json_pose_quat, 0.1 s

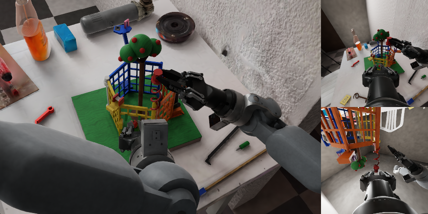R 482 -34 303, 34 81 48, -92 39 1, 19. L 444 38 209, 80 -15 -59, -25 -97 -8, 17. Camera 66 184 845, 51 -28 -81, -38 -92 8
{"right": {"position": [0.482, -0.034, 0.303], "rotation": [0.715, -0.281, 0.427, 0.478], "gripper": 0.019}, "left": {"position": [0.444, 0.038, 0.209], "rotation": [0.021, 0.881, -0.129, 0.455], "gripper": 0.017}}

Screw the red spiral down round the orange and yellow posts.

{"right": {"position": [0.482, -0.034, 0.300], "rotation": [0.715, -0.282, 0.426, 0.478], "gripper": 0.000}, "left": {"position": [0.444, 0.038, 0.208]}}
